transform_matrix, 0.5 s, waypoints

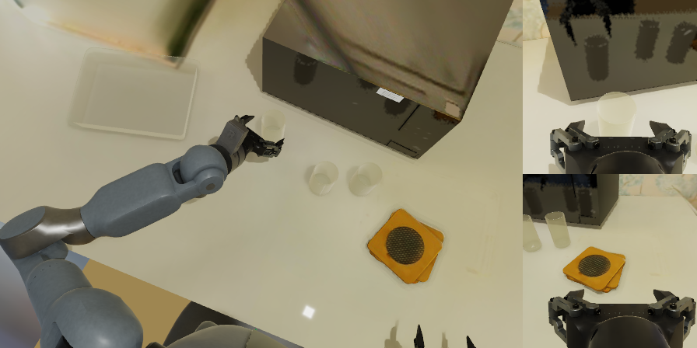R 290 -339 147, 77 21 -61, 25 -97 -1, 103. L 554 221 106, 73 -14 -67, -20 -98 -1, 98. Camera 171 44 1119, 25 13 -96, 46 -89 0
right matrix: 0.589 0.253 0.768 0.290 0.148 -0.968 0.205 -0.339 0.794 -0.008 -0.607 0.147; gripper: 0.103
left matrix: 0.653 -0.198 0.731 0.554 -0.136 -0.980 -0.144 0.221 0.745 -0.005 -0.667 0.106; gripper: 0.098

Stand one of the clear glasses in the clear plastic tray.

left matrix: 0.649 -0.199 0.735 0.583 -0.134 -0.980 -0.147 0.218 0.749 -0.003 -0.662 0.084; gripper: 0.055
